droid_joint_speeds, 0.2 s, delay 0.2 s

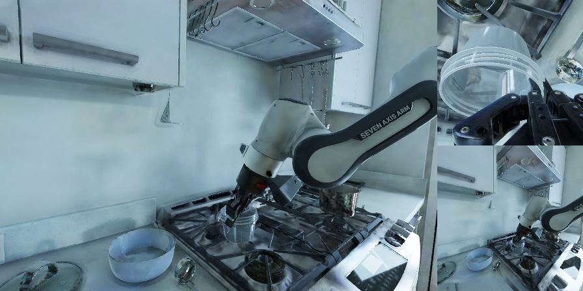R joints 44 4 3 -120 -12 150 17, 457 481 146, 35 25 -91, -63 78 -3, 6. Camera -55 714 401, 93 -35 -10, -35 -94 3

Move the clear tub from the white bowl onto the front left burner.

[-0.04, -0.17, -0.04, -0.31, -0.06, 0.15, 0.00, 1.00]
